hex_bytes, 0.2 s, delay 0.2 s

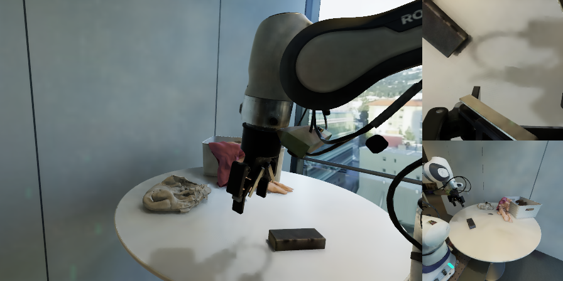R 87 196 438, -8 99 13, -65 5 -76, 88. Camera 331, 1 15 99, 100 -4 0

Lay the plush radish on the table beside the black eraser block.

7916FD7E781E7FD7DB000
